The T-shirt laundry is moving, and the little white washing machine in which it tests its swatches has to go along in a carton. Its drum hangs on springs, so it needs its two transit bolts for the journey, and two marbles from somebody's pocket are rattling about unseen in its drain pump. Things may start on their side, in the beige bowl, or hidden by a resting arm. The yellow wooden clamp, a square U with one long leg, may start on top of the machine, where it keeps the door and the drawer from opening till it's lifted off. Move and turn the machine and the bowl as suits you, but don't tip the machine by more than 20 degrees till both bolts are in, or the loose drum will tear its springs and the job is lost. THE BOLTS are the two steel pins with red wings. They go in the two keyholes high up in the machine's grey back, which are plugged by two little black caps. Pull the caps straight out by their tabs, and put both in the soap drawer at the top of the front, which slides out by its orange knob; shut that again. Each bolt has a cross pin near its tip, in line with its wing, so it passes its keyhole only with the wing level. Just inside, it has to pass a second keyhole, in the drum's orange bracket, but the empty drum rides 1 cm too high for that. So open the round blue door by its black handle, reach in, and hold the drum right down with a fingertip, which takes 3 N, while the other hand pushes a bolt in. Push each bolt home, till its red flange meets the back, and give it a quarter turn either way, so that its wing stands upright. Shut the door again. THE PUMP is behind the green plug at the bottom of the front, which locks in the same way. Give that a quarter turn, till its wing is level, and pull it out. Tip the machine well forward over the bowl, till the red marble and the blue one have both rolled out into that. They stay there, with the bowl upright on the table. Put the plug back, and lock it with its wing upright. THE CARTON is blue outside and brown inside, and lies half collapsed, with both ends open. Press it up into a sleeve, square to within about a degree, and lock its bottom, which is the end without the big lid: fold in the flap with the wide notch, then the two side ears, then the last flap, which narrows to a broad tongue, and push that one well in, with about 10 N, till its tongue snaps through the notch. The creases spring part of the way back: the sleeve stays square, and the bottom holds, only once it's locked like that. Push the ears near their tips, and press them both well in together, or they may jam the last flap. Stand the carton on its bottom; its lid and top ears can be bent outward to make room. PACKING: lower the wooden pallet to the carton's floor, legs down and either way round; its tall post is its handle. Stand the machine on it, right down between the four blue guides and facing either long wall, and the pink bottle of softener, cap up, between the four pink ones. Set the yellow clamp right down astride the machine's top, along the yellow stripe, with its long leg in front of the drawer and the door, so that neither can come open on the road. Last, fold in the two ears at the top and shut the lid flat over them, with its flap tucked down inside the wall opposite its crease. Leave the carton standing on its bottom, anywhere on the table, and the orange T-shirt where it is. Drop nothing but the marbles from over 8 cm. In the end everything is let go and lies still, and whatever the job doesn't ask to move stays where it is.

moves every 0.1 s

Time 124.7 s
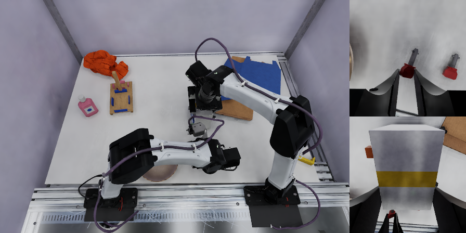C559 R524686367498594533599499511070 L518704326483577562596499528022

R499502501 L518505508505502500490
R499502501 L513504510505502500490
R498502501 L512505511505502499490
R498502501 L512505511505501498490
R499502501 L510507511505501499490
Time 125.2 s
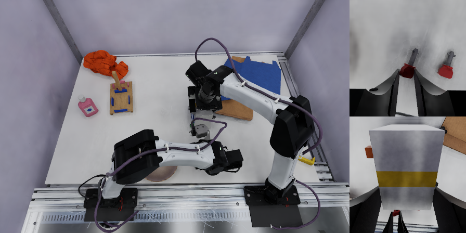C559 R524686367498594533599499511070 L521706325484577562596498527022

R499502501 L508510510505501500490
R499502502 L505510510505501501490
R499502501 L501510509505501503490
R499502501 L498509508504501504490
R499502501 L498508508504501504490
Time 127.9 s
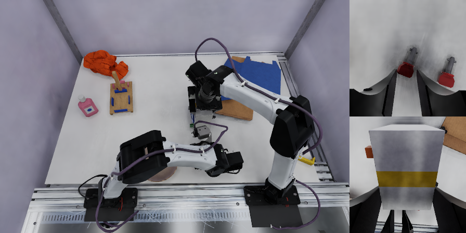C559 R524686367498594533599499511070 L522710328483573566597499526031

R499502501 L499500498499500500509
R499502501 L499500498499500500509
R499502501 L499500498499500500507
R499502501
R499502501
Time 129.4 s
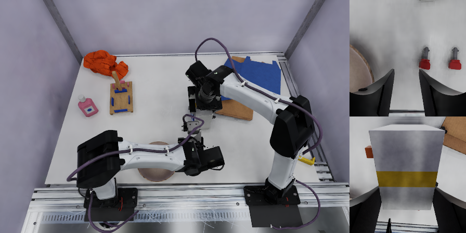C559 R524686367498594533599499511070 L511697328504571571600494500039

R499502501 L494472533515524490500
R499502501 L498471531515526490500
R499502501 L500473529515527490500
R499502501 L503475528514528490500
R499502501 L505477528514529489500
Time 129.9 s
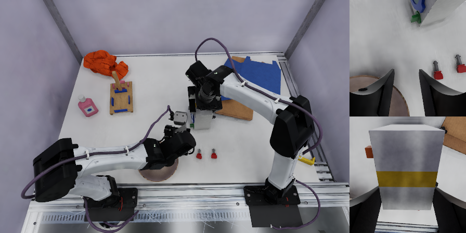C559 R524686367498594533599499511070 L502691338529560575596488473039

R499502501 L508478528514530489492
R499502501 L510478527514531489492
R499502501 L513478526515532488492
R499502501 L515478525515533487500
R499502501 L514478524516533487500
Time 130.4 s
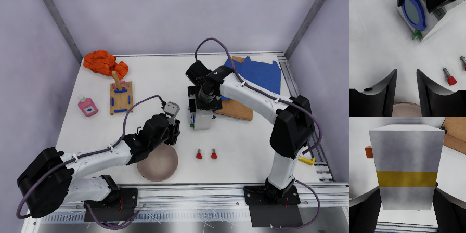C559 R524686367498594533599499511070 L497689349553550569583485447031

R499502501 L514476523516534487500
R499502501 L515477522517535487500
R499502501 L514481520516535488500
R498502501 L513483519516535488500
R498502501 L513480519517535488500
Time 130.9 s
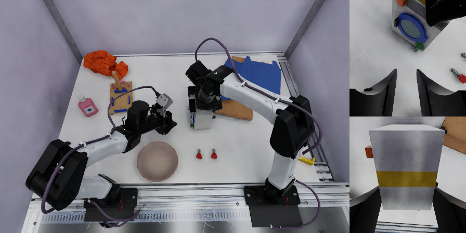C559 R524686367498594533599499511070 L495689358576538553562483424030

R499502501 L517475523518535487500
R499502501 L520470527520535486500
R499502501 L524471529520533486500
R499502501 L524476525519530488500
R499502501 L521481519516525490500
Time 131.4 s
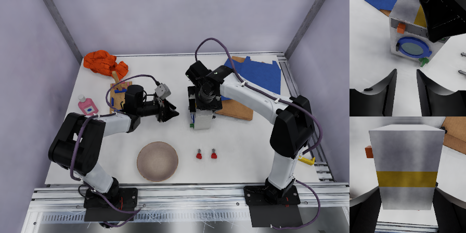C559 R524686367498594533599499511070 L499686369592524530534488407030

R499502501 L518484514514521491500
R499502501 L515486512512517492500
R499502501 L512489512510514493500
R499502501 L510491511508512494500
R499502501 L509491511508511495500
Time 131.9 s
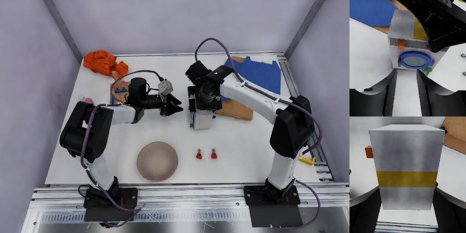C559 R524686367498594533599499511070 L503684373597517518519494402030

R499502501 L508492511507510495500
R499502501 L508493510507509496500
R499502501 L507496509505509496500
R499502501 L504498506504507497500
R499502501 L503498504503506497500
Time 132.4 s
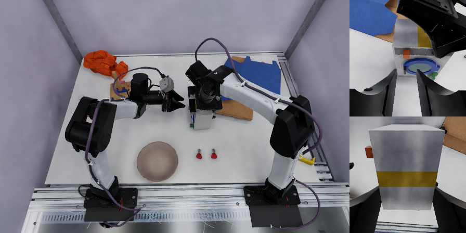C559 R524686367498594533599499511070 L506683376598514512512498401030

R499502501 L501499502502504498500
R499502501 L501499502502504498500
R499502501 L501499503502503498500
R499502501 L501499503501503498500
R499502501 L500499503501503498500
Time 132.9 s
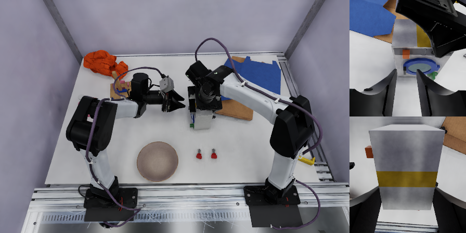C559 R524686367498594533599499511070 L506683377599513510510499401030

R499502501 L500498502
R499502501 L500497501
R499502501 L501497500
R498502501 L501498500
R499502501
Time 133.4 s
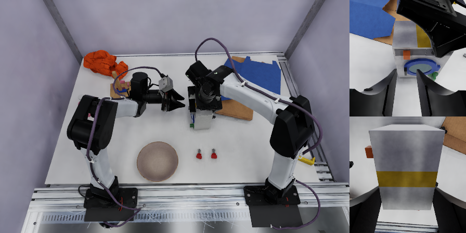C559 R524686367498594533599499511070 L506683377599512508508500400030

R499502501
R499502501
R498502501
R499502501 L506501502499498501500
R499502501 L511501504499497501500
R499502501 L514502506499496502500
R498502501 L513503507498495502500
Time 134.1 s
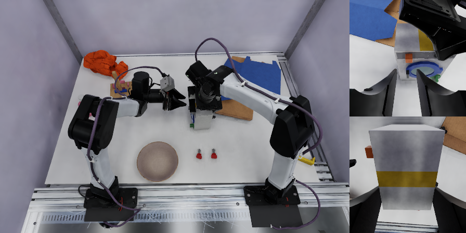C559 R524686367498594533599499511070 L508682378599512509509502400030

R499502501 L512503504498496502500
R499502501 L510502502497497501500
R499502501 L510501501498498501500
R499502501 L511501501
R499502501 L510501501
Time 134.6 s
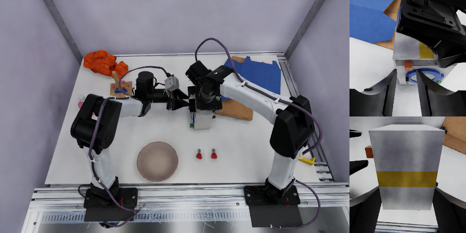C559 R524686367498594533599499511070 L511682378599512509509502400030

R499502501 L507502501497498501500
R499502501 L504502502497498500500
R499502501 L502502502497498500500
R499502501 L502502502498498500500
R499502501 L502501501
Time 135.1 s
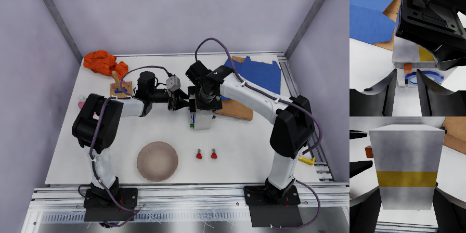C559 R524686367498594533599499511070 L512682378599512509509501400030

R499502501 L502501501
R499502501
R499502501
R499502501
R499502501
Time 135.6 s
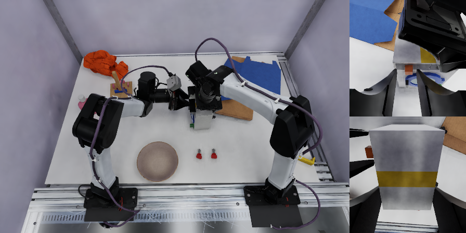C559 R524686367498594533599499511070 L513682378599513511511500401030

R499502501
R499502501
R499502501
R498502501 L500500499500500501495
R499502501 L500500499500500501495
R499502501
R499502501
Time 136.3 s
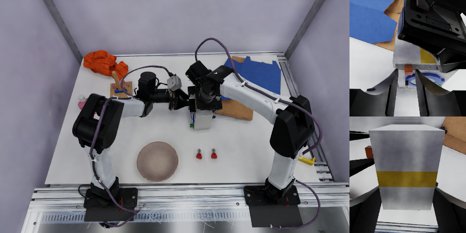C559 R524686367498594533599499511070 L513683378599513511511500401026

R499502501
R499502501
R499502501 L499499500500500500495
R499502501 L499498501501500500495
R499502501 L499497501
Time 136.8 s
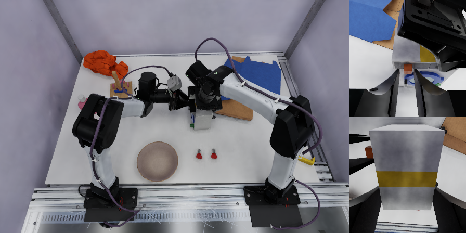C559 R524686367498594533599499511070 L513683378598514511511498401022

R499502501 L500497501
R498502501 L500497501
R499502501 L500497501
R499502501 L500497501501500499495
R499502501 L500497501501500499495
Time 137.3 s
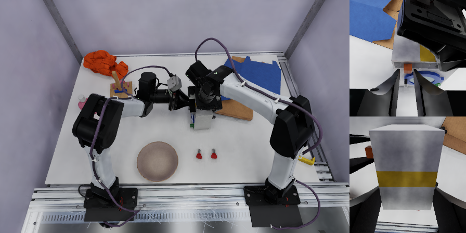C559 R524686367498594533599499511070 L513684378598514511511498401019

R499502501 L500497501
R499502501 L500497500
R499502501 L500497500
R499502501 L500497500
R499502501 L500498500500501499495
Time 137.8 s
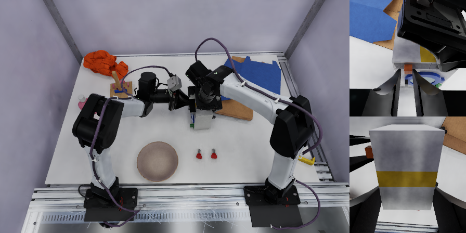C559 R524686367498594533599499511070 L513683378599513511511499401017

R499502501 L500498499500501500495
R499502501 L500499499
R499502500
R499502500
R499502500
R499502500 L500500499499500500486
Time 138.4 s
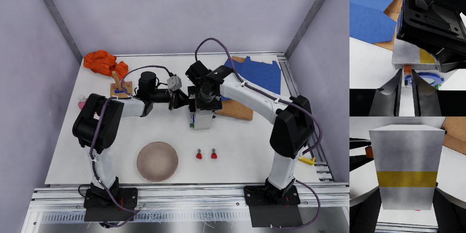C559 R524686367498594533599499511070 L513683378599513510510500401013

R499502500 L500500499499500500486
R499502500 L500500499500500500489
R499502500 L500500499500500500489
R499502500 L500500500500500500489
R499502500
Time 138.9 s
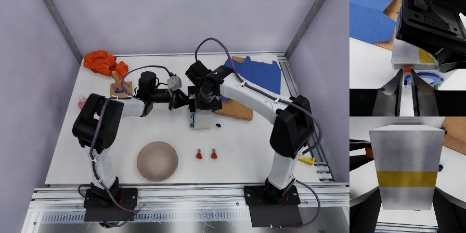C559 R524686367498594533599499511070 L513683378599513510510500401012

R500502500
R500502500
R500502500
R499502500
R499502500
R499502500
R500502500
R500502500
R499502500
R499502500
R499502500
R500502500
R499502500
R499502500
R499502500 L497500499
R500502500 L494500499
R500502500 L492501498
R499502500 L489501497
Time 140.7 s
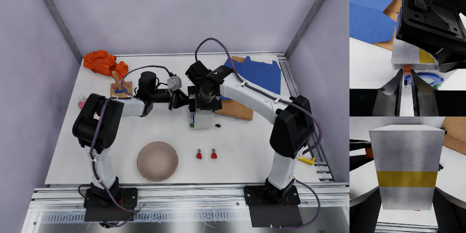C559 R524686367498594533599499511070 L513683378599513510510500401012

R499502500 L487501497
R499502500 L485501497
R500502500 L485501496
R500502499 L485501495
R500502498 L488501495
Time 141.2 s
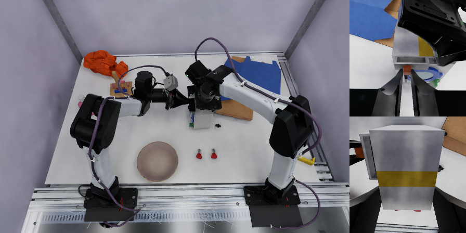C559 R524686368497594534599499511070 L509683378599513510510500401012

R500502498 L488501495
R500502498 L488501495
R501502498 L489501495
R500502498 L488501495
R501502498 L487501495
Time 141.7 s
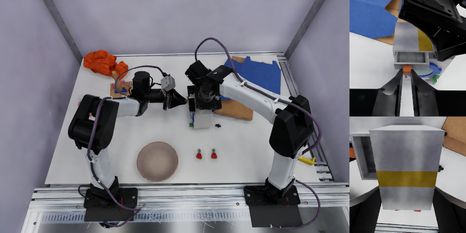C559 R524686368497594534599499511070 L507683378599513510510500401012

R500502498 L489501495
R500502498 L491501495
R500502498 L494500495
R501502498 L495501495
R501502498 L494501495
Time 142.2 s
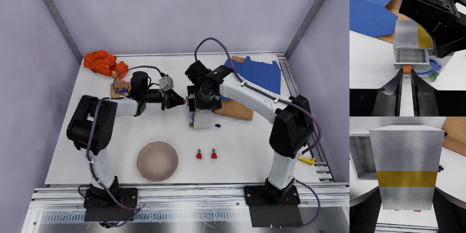C559 R523686368497594534599499511070 L505683378599513510511500401012

R501502498 L496500496
R500502497 L498500496
R500502497 L500500497
R500502497 L501500497
R501502498 L501500497
R501502498 L501500497
R501502498 L501500497
R501502497 L501500497
R501502497 L502500497
R501502497 L501500497
R501502497 L501500498
R501502497
R501502497498501500514
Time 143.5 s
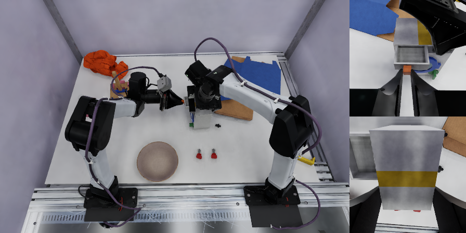C559 R523686368497594534599499512070 L504683378598513511511500401012

R501502497498501500506
R501502497498501500505
R504498492497500499500
R505494491
R505494492
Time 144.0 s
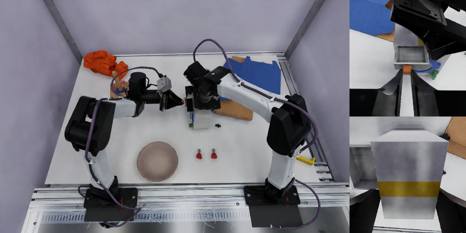C559 R522688369497594534599499511075 L504683377599513510511500401012

R505494492
R504494492498500500509
R503494493498500500509
R502494495499499501506
R501494497
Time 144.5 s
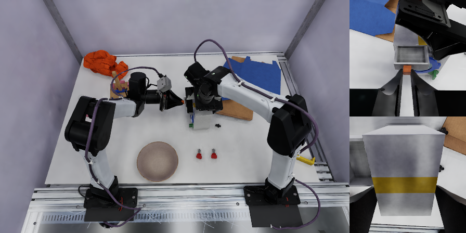C559 R524688368499595532599498510084 L504683377599513510510500401012

R499494499
R499497500
R500500500
R500500501
R503489498499498498500
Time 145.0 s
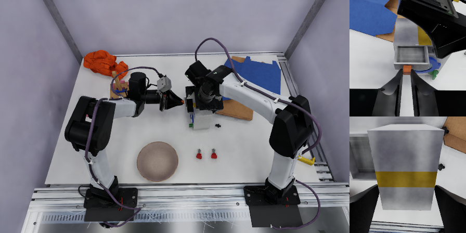C559 R523686367497595532599499510084 L504683377599513510510500401012

R505478496499497497500
R504470500502490498500
R502467504506483500500
R505475502508479501500
R507480502509478502500
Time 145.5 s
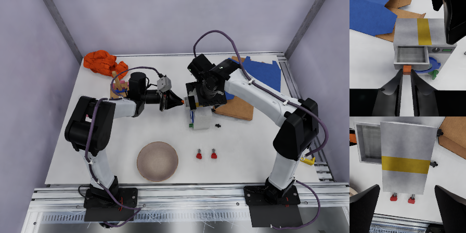C559 R525676366493593535597499522084 L504683377599513510510500401012

R509488502509476503500
R508495503510474503500
R507499506510472504500
R505500507511471504500
R503498508511470506500
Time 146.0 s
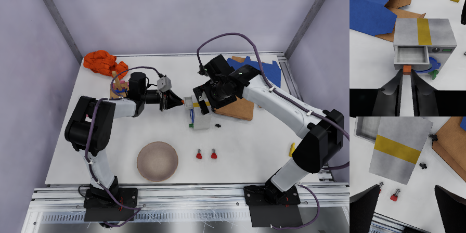C559 R532674364480590538588500548084 L504683377599513510510499401012

R503498508512470507500
R502498508512469507500
R502498507511469508500
R501498507511468508494
R501499506510468509494
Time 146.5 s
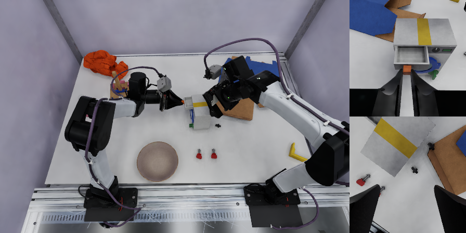C559 R538673364462585537570500572080 L504683377599513510510499401012

R501501505510468510470
R501502504510468510474
R500506502509467511460
R500509501509467511477
R499516500508466512484
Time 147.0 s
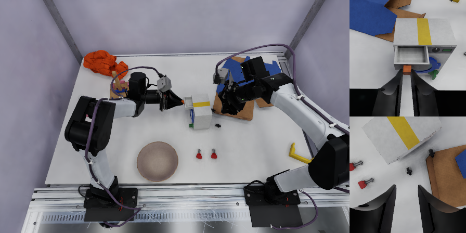C559 R543675364444578528545500589031 L504683377599513510510499401012

R499522499507466512500
R497534499506468512500
R495544498504471511500
R494547496502475510500
R492540499502480509500
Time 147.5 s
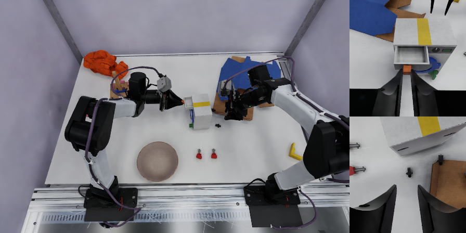C559 R546687363432572511517501598031 L504683377599513510510499401012

R491531503504484509500
R491526503504488508500
R492524502503490507500
R493521501501492506500
R493519501501494506500
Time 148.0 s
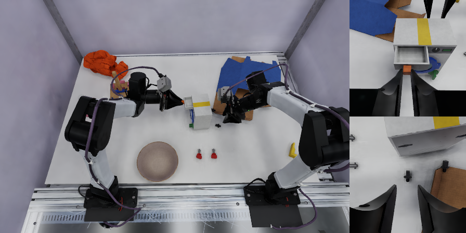C559 R546695364428569506507498600031 L504683377599513510510499401012

R494518500500495506500
R494518499499495505500
R494517499499495505500
R494518499498495505500
R494515498498496505500
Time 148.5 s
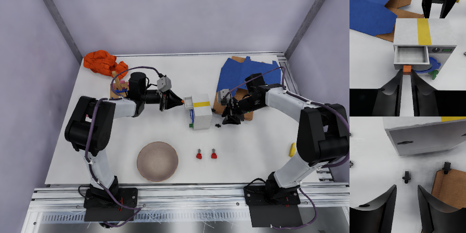C559 R546698364427568505503497600031 L504683377599513510510499401012

R494512498498497505500
R494510497498497505500
R495508497498498504500
R495508497498498504500
R495509497498498504500
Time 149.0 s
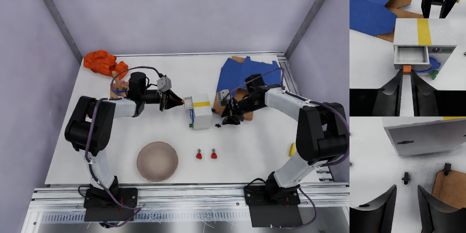C559 R545699364426567504502497600031 L504683377599513510510499401012

R496508497498498504500
R497505498498499503500
R498501500
R498499500
hold
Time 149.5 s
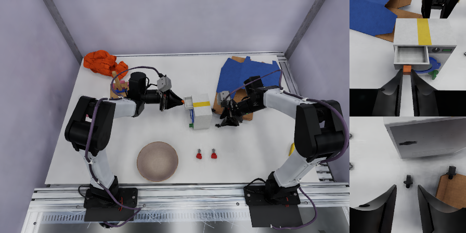C559 R544701364424565502501499600031 L504683377599513510510499401012

hold
hold
hold
R497504511503506500500
R494507520507512502500
R494506521507513502500
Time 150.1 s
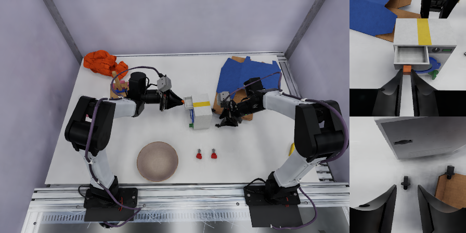C559 R544704365423564506506497600031 L504683377599513510510499401012

R497508516505509500500
R497505512505504498500
R499508506503501497500
R500512500501501496500
R502514498499501496500
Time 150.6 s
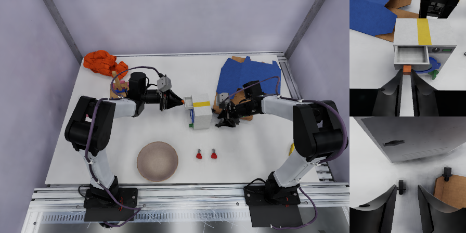C559 R543706366422562510509494599031 L504683377599513510510499401012

R502514497498501496500
R502512498498501496500
R502512497497501496500
R502512497497501495500
R502511497497501495500
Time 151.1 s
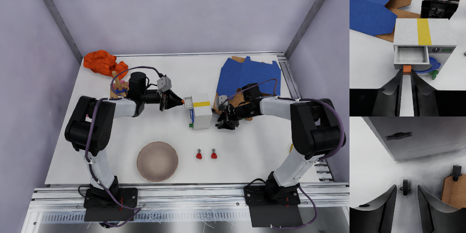C559 R543709364423563508508498600031 L504683377599513510510499401012

R502509498498502496500
R503507499499502496500
R503505500499502496500
R502504502500502496500
R502503502500502496500
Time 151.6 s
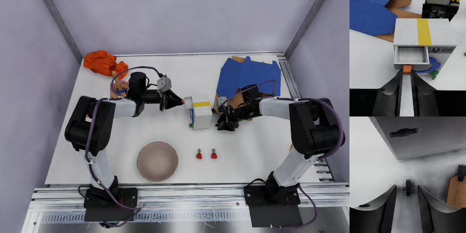C559 R543710364423564507508499600031 L504683377599513510510499401012

R502503502500502496500
R502503502500502497500
R502502502
R502501502
R501501501
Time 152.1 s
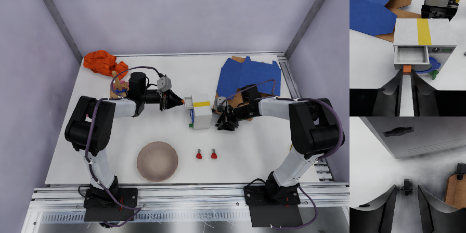C559 R543711364425565508510498600031 L504683377599513510510499401012

hold
R501501499500500499493
R501501499500500499493
R501501499500500499495
hold
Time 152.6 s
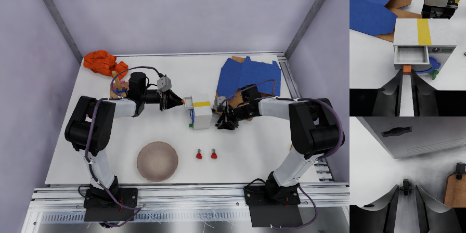C559 R543711364425565509510498599024 L504683377599513510510499401012

hold
hold
R501501499500499500492
R501501499500499500492
R501501499499499500494
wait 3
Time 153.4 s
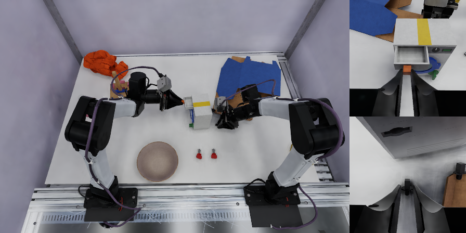C559 R543711364425565509510498599018 L504683377599513510510499401012

R500500499499500500491
R500500499499500500491
R500500500500500500492
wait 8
R506491488494500499490
R512482476488500498490
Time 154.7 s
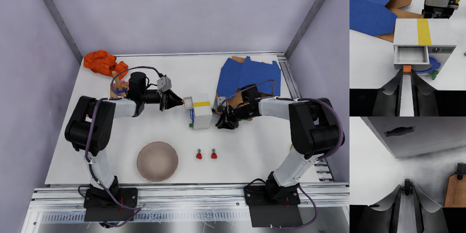C559 R543711363425566507509500600017 L504683377599513510510499401012

R517465479489502498490
R520450487493504500490
R510434509502503502490
R500427523507501504490
R485429529507498504490
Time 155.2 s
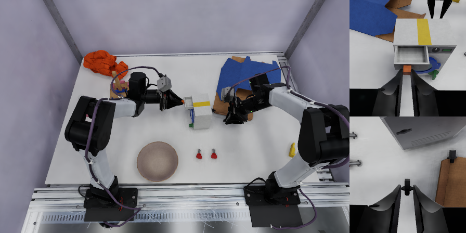C559 R549695364427569506513506599017 L504683377599513510510499401012

R476434528505497504490
R464441524503495504490
R456450521501494504490
R455462516498494504490
R457468513498495504490
